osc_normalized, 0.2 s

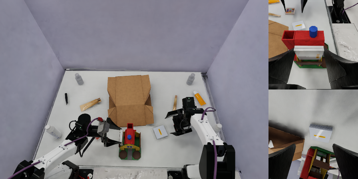R 273 -232 85, 20 21 -96, -92 -29 -26, 86. L 181 57 158, -2 -99 -12, -100 1 1, 68. Camera -86 -35 980, 56 2 -83, 2 -100 -1

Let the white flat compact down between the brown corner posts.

[0.000, 0.000, 0.000, 0.000, 0.000, 0.000, -1.00, 0.000, 0.000, -0.040, 0.000, 0.000, 0.000, 0.36]
